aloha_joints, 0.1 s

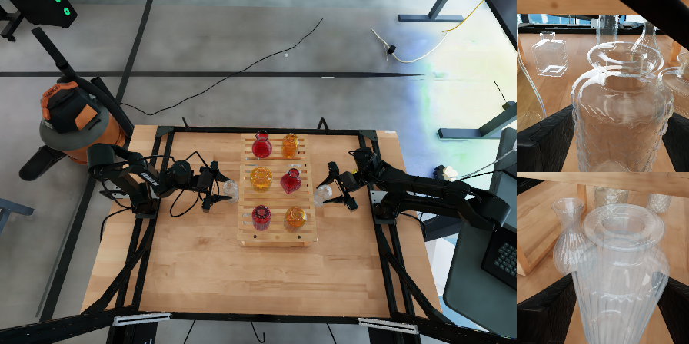R joints -41 56 10 6 -56 -33, 36 -207 105, -31 89 -34, 94 33 0, 54. L joints 23 94 6 74 25 6, 51 133 94, -7 -97 -22, -100 7 0, 56. Camera -255 21 927, 42 1 -91, 2 -100 0
[0.406, 1.636, 0.097, 1.291, 0.444, 0.105, 0.71, -0.724, 0.969, 0.169, 0.098, -0.979, -0.583, 0.68]

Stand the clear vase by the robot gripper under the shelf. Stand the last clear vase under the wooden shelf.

[0.338, 1.680, 0.116, 1.335, 0.307, 0.061, 0.52, -0.753, 1.031, 0.156, 0.186, -0.960, -0.557, 0.49]
